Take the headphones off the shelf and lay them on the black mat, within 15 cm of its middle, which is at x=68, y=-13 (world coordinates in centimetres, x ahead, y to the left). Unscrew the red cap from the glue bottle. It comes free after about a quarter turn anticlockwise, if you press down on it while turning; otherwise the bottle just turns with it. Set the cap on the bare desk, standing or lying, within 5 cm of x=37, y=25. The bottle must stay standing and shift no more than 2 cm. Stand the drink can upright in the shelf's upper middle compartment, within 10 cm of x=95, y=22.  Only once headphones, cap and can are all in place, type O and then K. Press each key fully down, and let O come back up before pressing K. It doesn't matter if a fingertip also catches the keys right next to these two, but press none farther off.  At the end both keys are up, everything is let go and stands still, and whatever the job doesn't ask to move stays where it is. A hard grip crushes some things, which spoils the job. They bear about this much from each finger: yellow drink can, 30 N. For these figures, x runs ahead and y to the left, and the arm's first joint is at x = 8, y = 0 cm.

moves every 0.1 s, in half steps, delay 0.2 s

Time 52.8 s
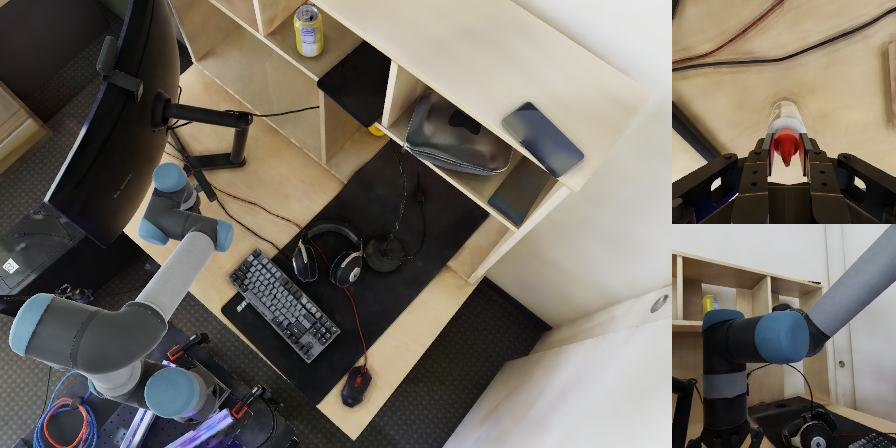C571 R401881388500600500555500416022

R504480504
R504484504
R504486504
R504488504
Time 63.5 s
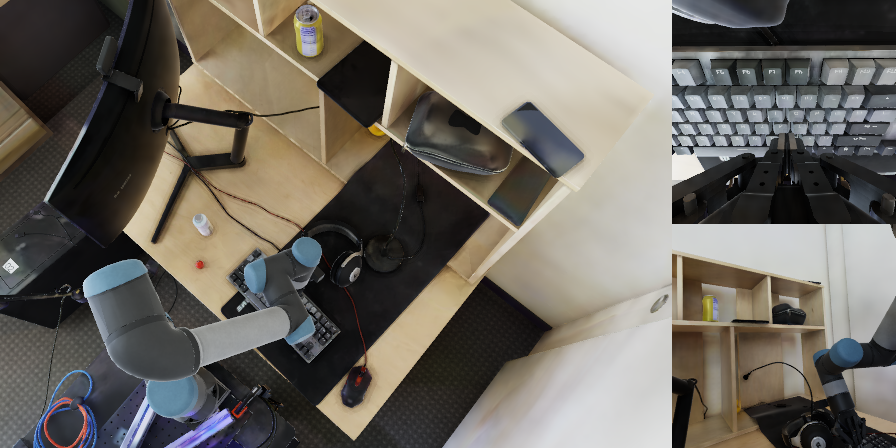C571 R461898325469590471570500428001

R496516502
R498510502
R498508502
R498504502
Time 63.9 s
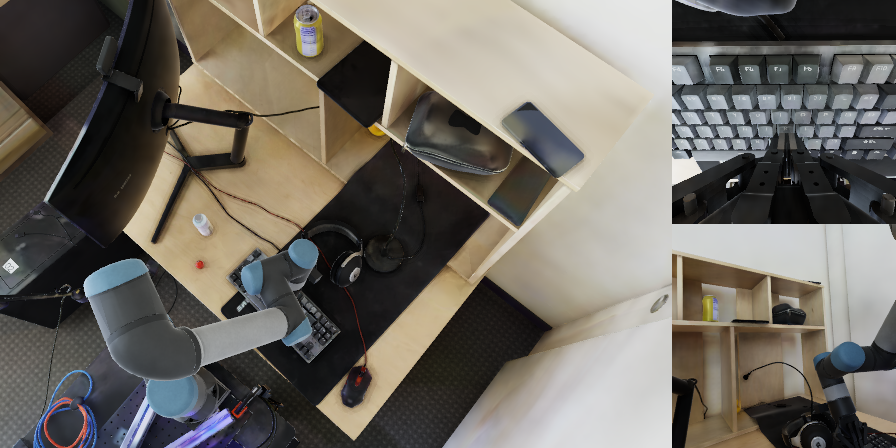C571 R459900324469591471570500428001

hold
hold
hold
hold
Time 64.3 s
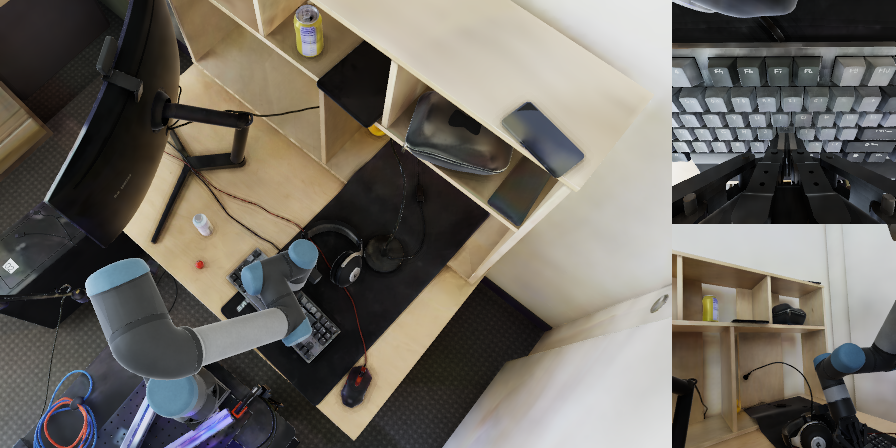C571 R459901325470591471570500428001

R500502502
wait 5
R500486500
R500470500
R500438500500500500540
R502410502500500500540
R504382502500500500540
R504364502500500498540
R504372502500500498540
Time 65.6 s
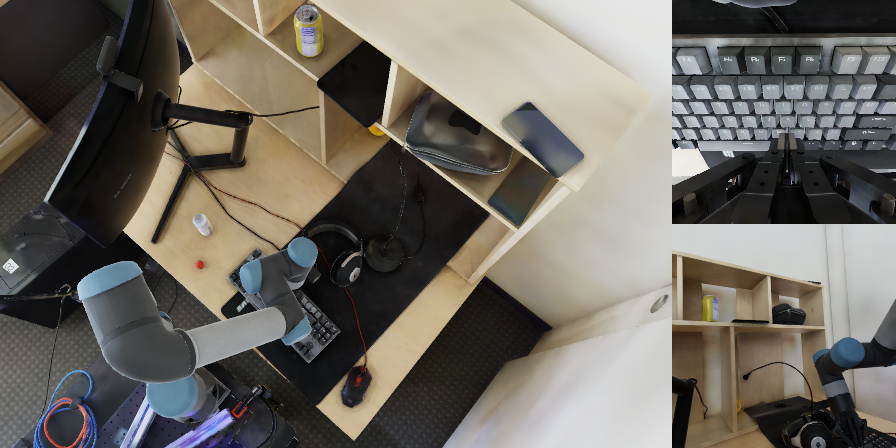C571 R459896325469590471570501428006

R504388502500500498540
R504420502500500498540
R504446500500500498540
R504468500500500498538
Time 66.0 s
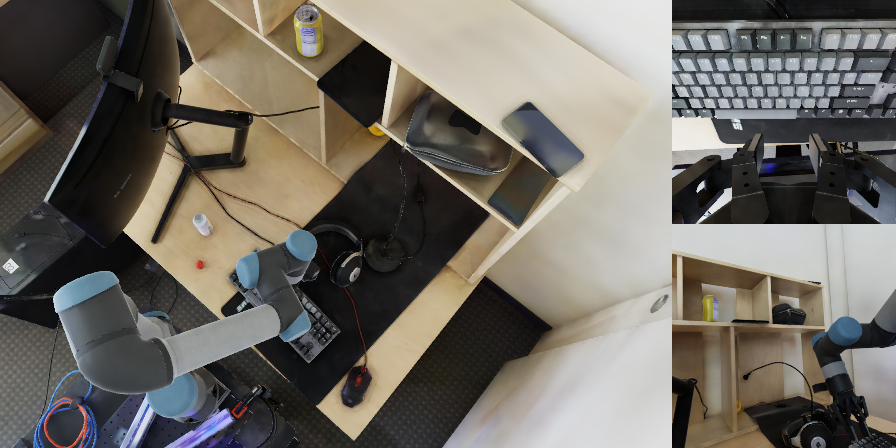C571 R459882325469590470570501428044

R506480500502500498526
R506486500502500498511
R506490500
R506492500
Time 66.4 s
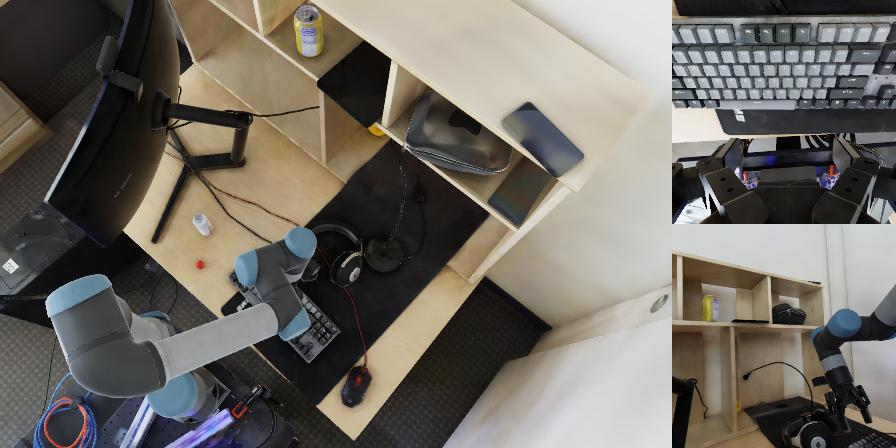C571 R458878325469590470570500428082

R504494500
R504498500
hold
hold
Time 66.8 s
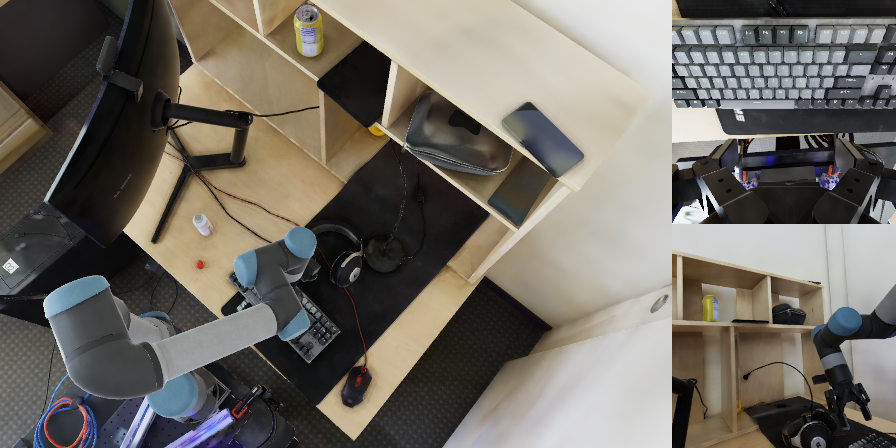C571 R459876325469591471570500428085

hold
hold
hold
hold
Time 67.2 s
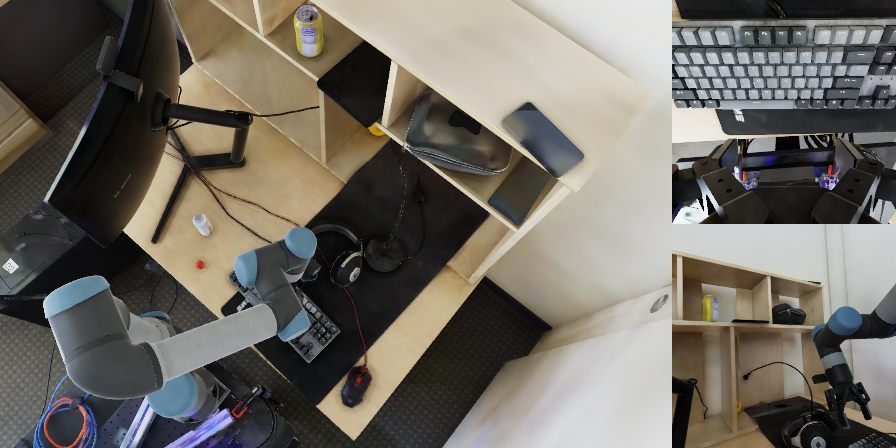C571 R459876325470591471570500428085

hold
hold
hold
hold
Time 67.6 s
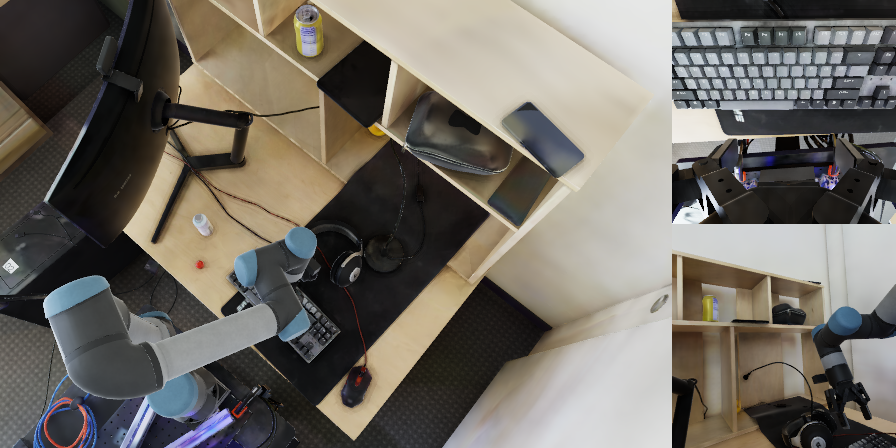C571 R459876325470591471570500428085

hold
hold
hold
hold
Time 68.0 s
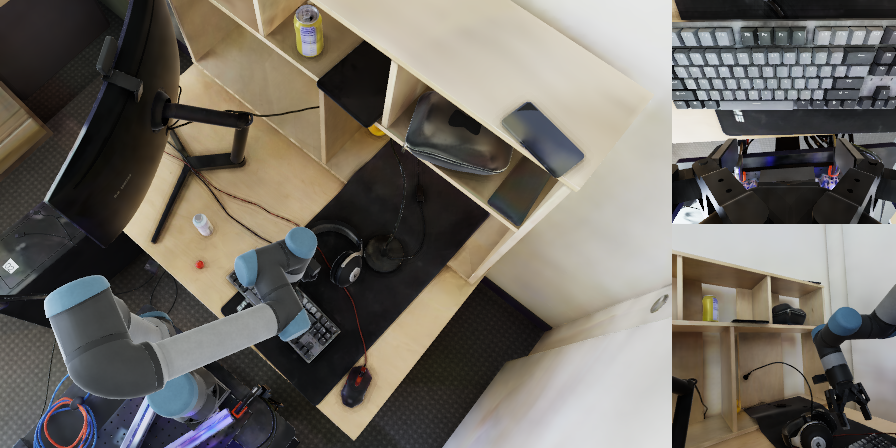C571 R459876325470591471570500428085

done
